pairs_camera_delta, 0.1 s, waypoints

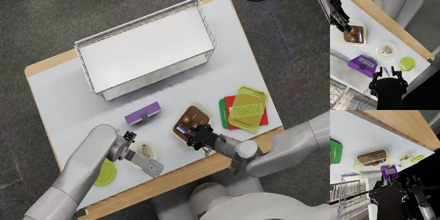R 84 74 1267, -61 -21 77, -61 74 -28, 21. L -117 115 1237, 13 11 98, -49 87 -3, 33. Camera 1378, 0 -8 -100

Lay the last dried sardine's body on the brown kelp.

R: position x=+0 y=+0 z=+0 rotation rx=-0.2 ry=+0.0 rz=-0.5 grip=-1 | L: position x=-40 y=-19 z=+22 rotation rx=-0.9 ry=+0.8 rz=-3.8 grip=+1
